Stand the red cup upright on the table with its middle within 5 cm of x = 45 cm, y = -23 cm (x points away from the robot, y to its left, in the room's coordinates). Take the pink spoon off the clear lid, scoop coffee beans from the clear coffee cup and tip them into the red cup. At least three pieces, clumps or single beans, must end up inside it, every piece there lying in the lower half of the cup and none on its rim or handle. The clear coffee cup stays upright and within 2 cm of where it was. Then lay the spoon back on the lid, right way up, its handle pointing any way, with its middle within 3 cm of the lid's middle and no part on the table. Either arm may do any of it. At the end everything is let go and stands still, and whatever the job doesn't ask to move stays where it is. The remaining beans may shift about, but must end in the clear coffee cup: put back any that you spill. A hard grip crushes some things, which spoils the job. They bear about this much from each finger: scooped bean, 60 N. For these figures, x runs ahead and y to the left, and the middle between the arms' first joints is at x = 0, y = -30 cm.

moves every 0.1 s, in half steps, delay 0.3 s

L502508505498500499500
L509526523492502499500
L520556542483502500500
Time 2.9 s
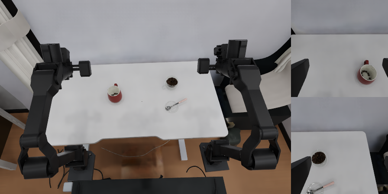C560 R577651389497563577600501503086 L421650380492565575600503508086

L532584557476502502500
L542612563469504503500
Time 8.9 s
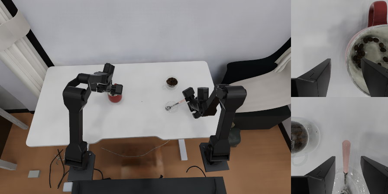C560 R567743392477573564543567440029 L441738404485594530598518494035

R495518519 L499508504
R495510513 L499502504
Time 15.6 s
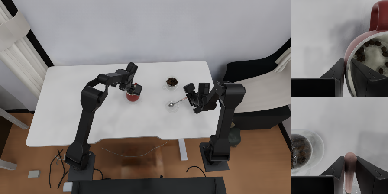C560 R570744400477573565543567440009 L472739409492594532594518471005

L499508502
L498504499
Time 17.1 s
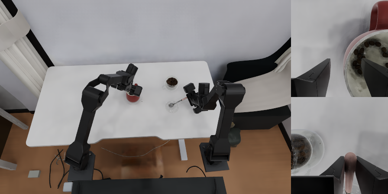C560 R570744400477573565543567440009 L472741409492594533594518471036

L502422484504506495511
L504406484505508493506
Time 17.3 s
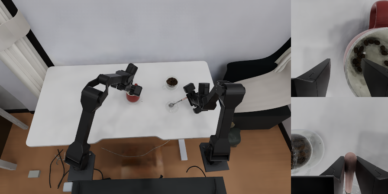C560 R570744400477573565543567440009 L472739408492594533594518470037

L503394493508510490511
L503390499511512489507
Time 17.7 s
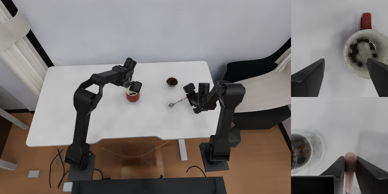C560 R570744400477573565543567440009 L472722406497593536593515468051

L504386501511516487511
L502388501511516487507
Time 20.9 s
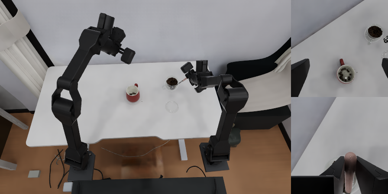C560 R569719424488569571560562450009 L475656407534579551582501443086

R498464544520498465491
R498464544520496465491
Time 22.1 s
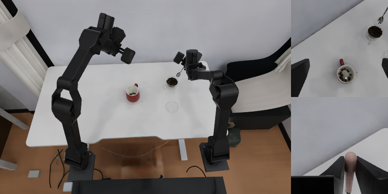C560 R569705443513550586588535467009 L475656407534579551582501443086

R494502498504498495491
R491502495505496491491
R486502492507494488491
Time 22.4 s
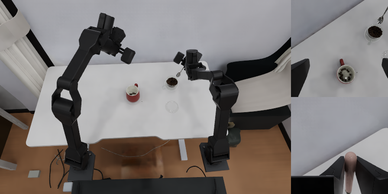C560 R569705443512549586588535467009 L475656407534579551582501443086

R481502488510492485491
R477502487513490482491
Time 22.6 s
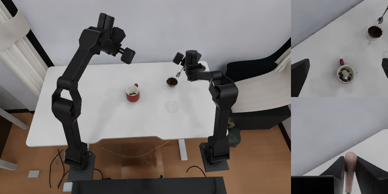C560 R568705443512548587589534468009 L475656407534579551582501443086

R476502489513490482491
R479508488512490481491
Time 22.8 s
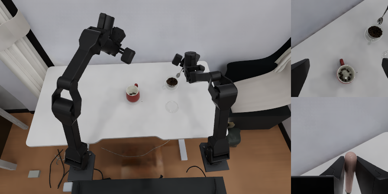C560 R566705442512545589591530472009 L475656407534579551582501443086

R483510489510490485491
R486514491509492486491
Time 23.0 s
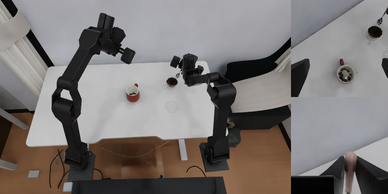C560 R564705441511540591594526477009 L475656407534579551582501443086

R491518495506494489491
R494520498505496493491
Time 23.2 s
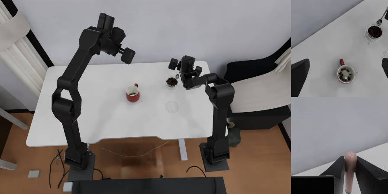C560 R562705440511536593596522480009 L475656407534579551582501443086

R494522498
R498522499
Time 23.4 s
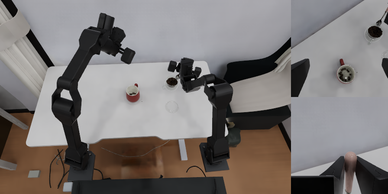C560 R560707439509532594597517485009 L475656407534579551582501443086

R504520501494504504491
R507522503492508510491
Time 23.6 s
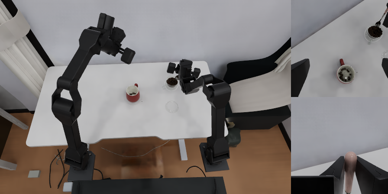C560 R559709439508531595598516486009 L475656407534579551582501443086

R513520505488512515491
R517518506486514520491
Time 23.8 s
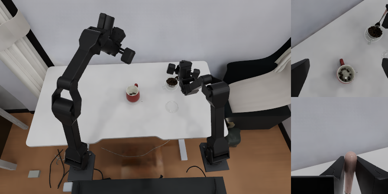C560 R559710439508530595598516487009 L475656407534579551582501443086

R521518508484514524491
R521518508484512524491
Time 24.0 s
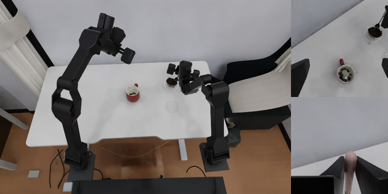C560 R560712439509533594597518484009 L475656407534579551582501443086

R522518509484510524491
R519518507484506526491
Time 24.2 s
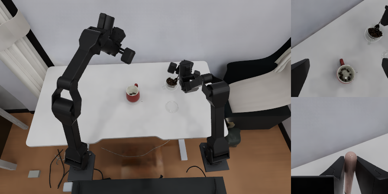C560 R562715439513540591594525476009 L475656407534579551582501443086

R518518509483502528491
R518520509483500528491
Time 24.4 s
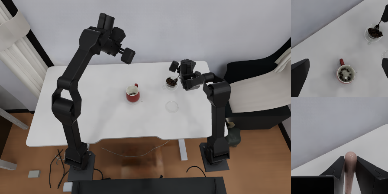C560 R565717440513545588590531470009 L475656407534579551582501443086

R515520510483500528491
R515520510482500530491
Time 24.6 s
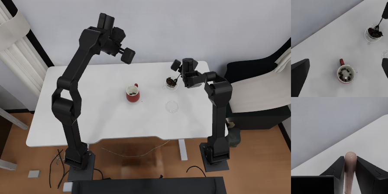C560 R566719441510552585587537467009 L475656407534579551582501443086

R512522509482500532491
R512522509483500532491
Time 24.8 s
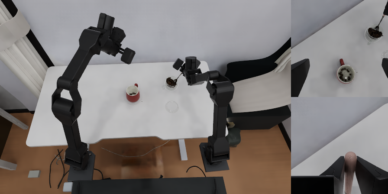C560 R568721441506556583583542465009 L475656407534579551582501443086

R511524506481498533491
R511522506481498533491
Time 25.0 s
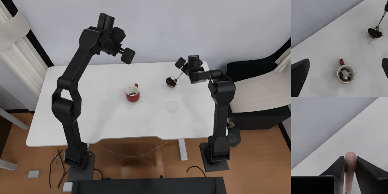C560 R569723442501561579579548461009 L475656407534579551582501443086

R511520506481500533491
R511518506482500532491
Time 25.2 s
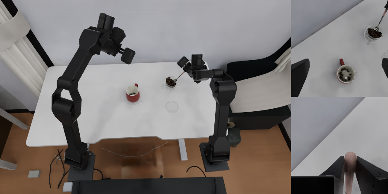C560 R571726443492567574571556457009 L475656407534579551582501443086

R507512505488500521491
R508512501490502522491
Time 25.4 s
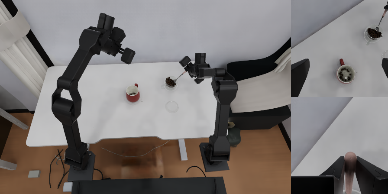C560 R571728443484570570564561453009 L475656407534579551582501443086

R507514498489504524491
R506508500490504520491
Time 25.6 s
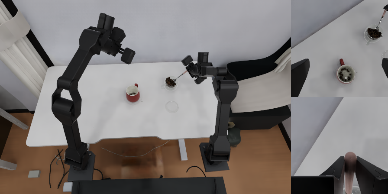C560 R572730444477572565557565449009 L475656407534579551582501443086

R504508495491504514491
R503504493492506514491
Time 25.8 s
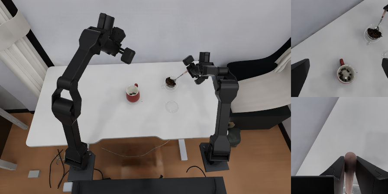C560 R573732444473572563552567447009 L475656407534579551582501443086

R508506490492510514491
R507506492495508509491
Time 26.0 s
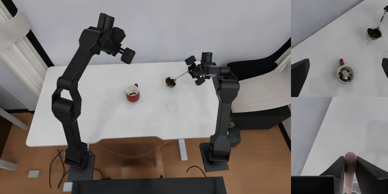C560 R573733443469573562547568443009 L475656407534579551582501443086

R504498495498506506491
R503498493498506506491
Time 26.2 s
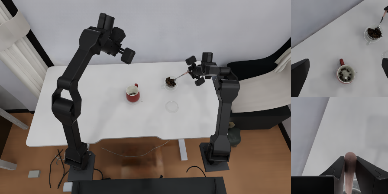C560 R573733443467573560543568441009 L475656407534579551582501443086

R503496493498508506491
R505496491498508506491
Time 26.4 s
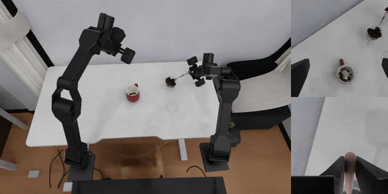C560 R574734441467573560538568438009 L475656407534579551582501443086

R503498493498506506491
R504494489497508507491
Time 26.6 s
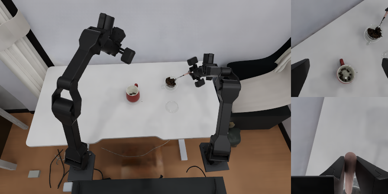C560 R574734441467573560535569436009 L475656407534579551582501443086

R506488489497510507491
R503486493498508506491
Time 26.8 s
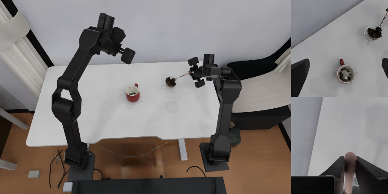C560 R575733440467573560533569435009 L475656407534579551582501443086

R501486496
R503492499
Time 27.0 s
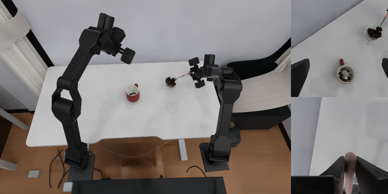C560 R575733439467573560529569433009 L475656407534579551582501443086

hold
hold
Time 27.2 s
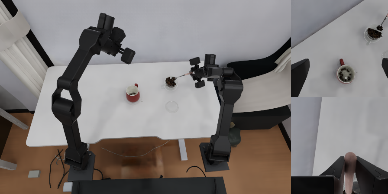C560 R575732438467572561526569432009 L475656407534579551582501443086

hold
hold
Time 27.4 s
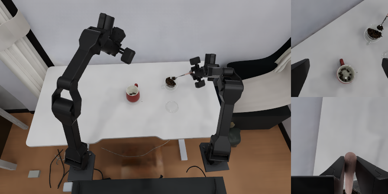C560 R575731438467572561526569432009 L475656407534579551582501443086

R482496502
R431498506500492500491
R366500505499482502491
R313498495501476503491
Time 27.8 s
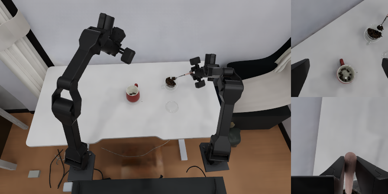C560 R575731438467572561526569432009 L475656407534579551582501443086

R284498478499474502491
R279500461499472502491
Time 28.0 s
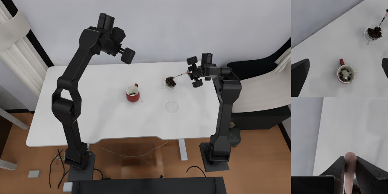C560 R571731439467572561527569433009 L475656407534579551582501443086

R298498451499474502491
R338500447499480502491
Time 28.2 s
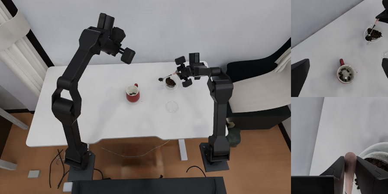C560 R547731438460572556534569436009 L475656407534579551582501443086

R401502462499488502491
R461502485
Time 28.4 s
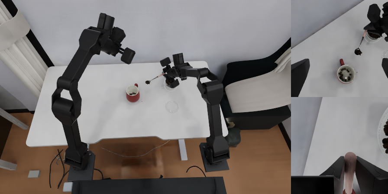C560 R525730434454572552540569440009 L475656407534579551582501443086

R496502500
hold
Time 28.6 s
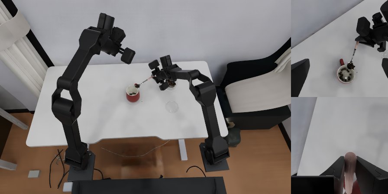C560 R510730429450572549543569442009 L475656407534579551582501443086

hold
hold
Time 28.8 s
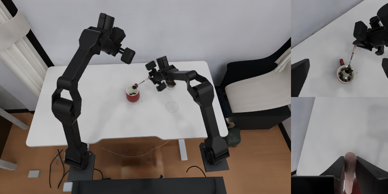C560 R507731428450572548543569442009 L475656407534579551582501443086

hold
hold
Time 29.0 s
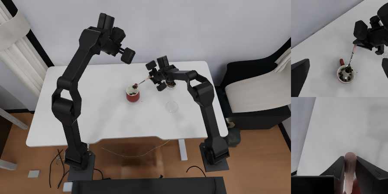C560 R508730428450572548543569442009 L475656407534579551582501443086

hold
R497496501503498497491
R498492506505496493491
R495486509511492487491
R491480512516488480491
R485476511522484476491
R482470513524482475491
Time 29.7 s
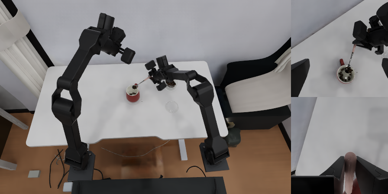C560 R507730429451572549546569445009 L475656407534579551582501443086

R479470509525482473491
R478470507525482473491
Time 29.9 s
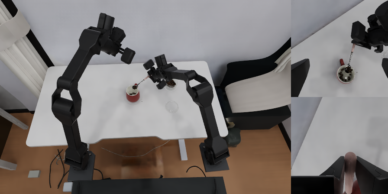C560 R506728430454572551554569452009 L475656407534579551582501443086

R475470503528482476491
R474472501530482477491
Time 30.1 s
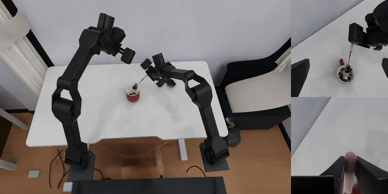C560 R504725431456572554563567461009 L475656407534579551582501443086

R474472496530482477491
R474472495529482479491
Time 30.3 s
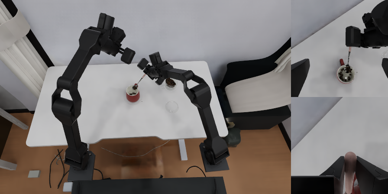C560 R501722432459571557572564472009 L475656407534579551582501443086

R474474490529482479491
R473476487529482479491
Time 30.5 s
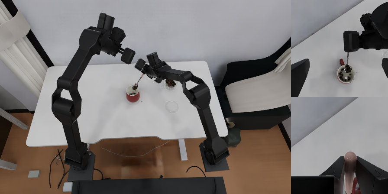C560 R499719432460568562578560484009 L475656407534579551582501443086

R475480486528484483491
R478484485525484486491
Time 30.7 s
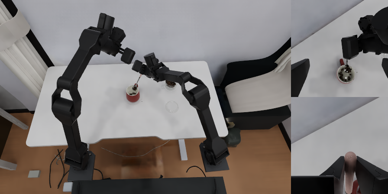C560 R496717431461565565583556495009 L475656407534579551582501443086

R482486485523486490491
R484484485523486490491
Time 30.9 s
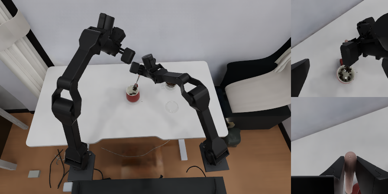C560 R493714430460561569587550506009 L475656407534579551582501443086

R481486482523484490491
R482488480525484490491
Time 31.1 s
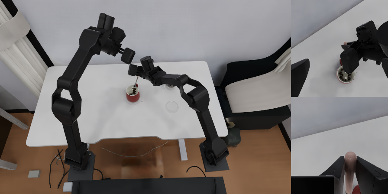C560 R491713429459557572588545515009 L475656407534579551582501443086

R484488479524484492491
R487488478524484492491
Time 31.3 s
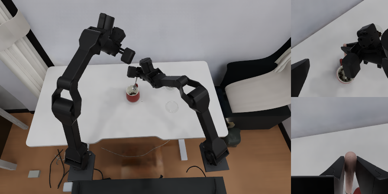C560 R489711427457552574589540523009 L475656407534579551582501443086

R485492477523484491491
R486494475524484492491
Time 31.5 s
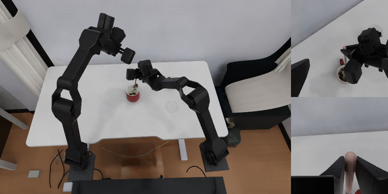C560 R487710425454547575588535532009 L475656407534579551582501443086

R487494478520486493491
R489496483517488494491
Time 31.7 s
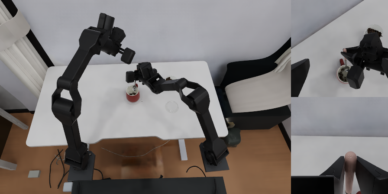C560 R486709424452544576587531537009 L475656407534579551582501443086

R495492492510494497491
R501490498
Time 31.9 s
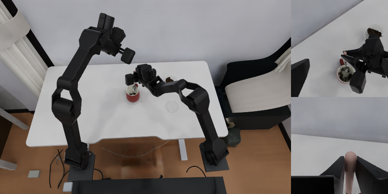C560 R484708421448538577585524546009 L475656407534579551582501443086

R509480505496500500491
R514466509491500501491
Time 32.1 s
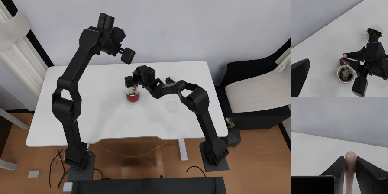C560 R483708420446536576584520550009 L475656407534579551582501443086

R537448516488508504491
R552440515485514505491
